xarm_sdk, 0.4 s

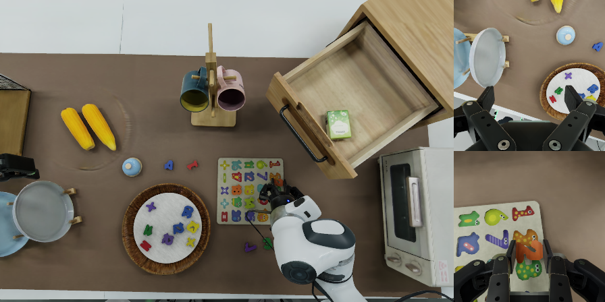R 498 -186 36, 56 -6 -82, -10 -99 0, 37. L 489 418 355, -10 1 -100, 35 -94 -4, 87. Camera 481 -15 859, 15 0 -99, 1 -100 0
right.set_servo_cartesian([497.7, -185.9, 36.3, 180.0, -34.5, -5.9])
right.set_gripper_position(363)
left.set_servo_cartesian([488.7, 417.6, 354.6, -177.7, 5.2, 20.7])
left.set_gripper_position(844)

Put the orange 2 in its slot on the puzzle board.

right.set_servo_cartesian([510.7, -178.9, 30.6, 180.2, -34.9, -6.0])
right.set_gripper_position(0)
left.set_gripper_position(850)
